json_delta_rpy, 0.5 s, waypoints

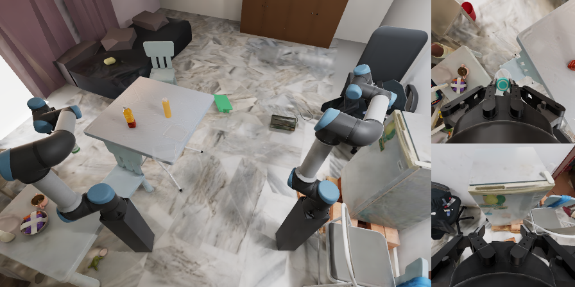R 474 -955 1107, -20 -54 -82, -94 34 0, 85. L 401 953 979, 11 8 -99, 58 -82 0, 29. Camera -540 0 2066, 62 -1 -79, -1 -100 0

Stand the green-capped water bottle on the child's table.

{"right": {"position": {"x": 0.0, "y": 0.0, "z": -0.1}}, "left": {"position": {"x": -187.9, "y": 77.7, "z": -70.8}, "rotation": {"roll": 0.1, "pitch": -0.2, "yaw": 16.4}, "grip": 0.00}}
